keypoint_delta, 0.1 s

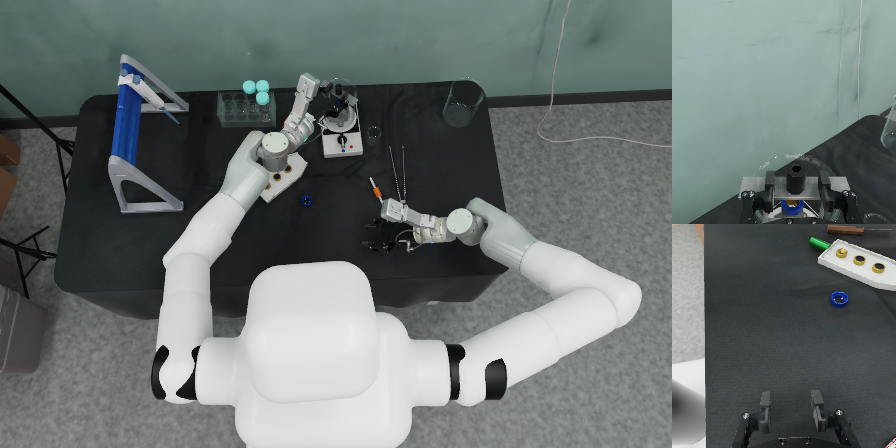R 89 1164 394, -80 59 13, 16 0 99, 38. L 2 1064 748, 56 21 80, 82 -1 -57, 41. Camera 1229, 0 94 34, 100 0 0

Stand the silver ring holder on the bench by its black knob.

R500500500499500495501500504 L508501511464498524532498477
